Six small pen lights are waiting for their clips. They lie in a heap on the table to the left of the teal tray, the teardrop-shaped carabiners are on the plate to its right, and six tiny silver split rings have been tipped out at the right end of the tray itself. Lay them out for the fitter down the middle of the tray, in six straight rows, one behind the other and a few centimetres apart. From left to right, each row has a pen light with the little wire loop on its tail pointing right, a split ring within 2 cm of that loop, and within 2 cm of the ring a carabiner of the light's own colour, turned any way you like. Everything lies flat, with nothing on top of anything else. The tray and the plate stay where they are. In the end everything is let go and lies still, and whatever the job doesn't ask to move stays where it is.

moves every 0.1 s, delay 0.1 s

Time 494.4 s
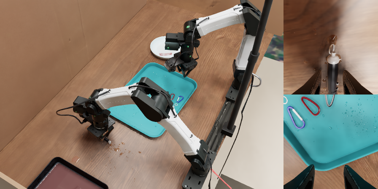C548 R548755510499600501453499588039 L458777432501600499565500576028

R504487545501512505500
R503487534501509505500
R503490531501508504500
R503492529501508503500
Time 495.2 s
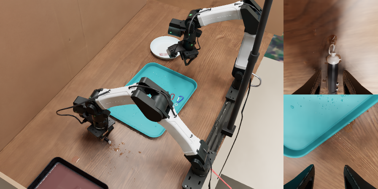C548 R553754529499600501471498596039 L458777432501600499565500576028

R499496514500504502500
R498496512500505502500
R499497512500505501500
R500499512500506500500
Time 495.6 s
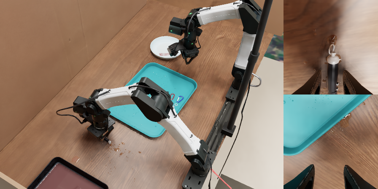C548 R555756531501600501474500597039 L458777432501600499565500576028

R501499512500506500500
R501498512500506501500
R500497510500506501500
R499496508500505501500
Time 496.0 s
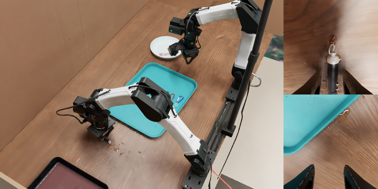C548 R556757533502600500477501597039 L458777432501600499565500576028

R498496507500504501500
R498495507501503502500
R497494507501503502500
R497494507501504502500
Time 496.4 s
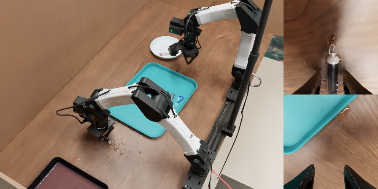C548 R556757533503600499478501597039 L458777432501600499565500576028

R497494506501503502500
R496495504501502502500
R497496502
R498497501
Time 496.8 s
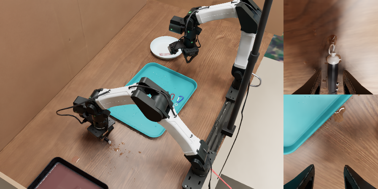C548 R556756534502600500480500598039 L458777432501600499565500576028

R499498501
hold
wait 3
L500500500500499500494
L500500500500499500494
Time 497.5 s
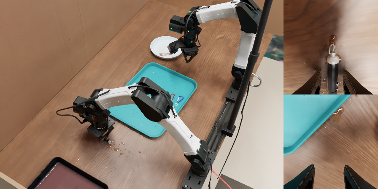C548 R555756535502600500480500598039 L458777432501600499565500576026

L500500500500500500487
L500500500500500500487
L500500500500500500491
hold
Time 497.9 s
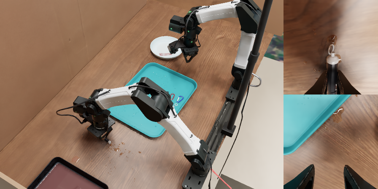C548 R555756535502600500480500598039 L458777432501600499565500576012

hold
hold
L500500500500500500505
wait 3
L493479503502500503500
L486459506504500507500
L486445507504505508500
L486434508504510509500
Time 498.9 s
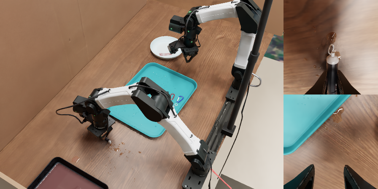C548 R555756535502600500480500598039 L458774432503600498565500576012

L495437512504517509500
L501442518504523510500
L512455525504525509500
L521465533504527507500
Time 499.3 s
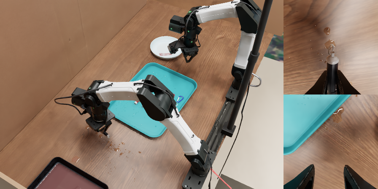C548 R555756535502600500480500598039 L459763435500600499578500563012

L521473527503521506500
L524479525503519505500
L526480526503517505500
L530479529503518504500
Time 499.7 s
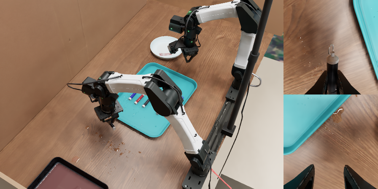C548 R555756535502600500480500598039 L468762443500600499589500545012

L519477523504513505500
L519478523504513505500
L522479525504514505500
L528480529504516505500
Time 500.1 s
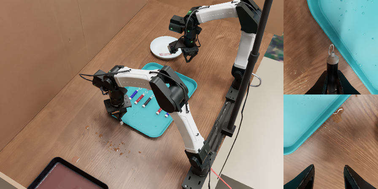C548 R555756535502600500480500598039 L476762450500600499595500531012

L521479524504513505500
L521479522504513505500
L523479524504514504500
L528480528504516504500
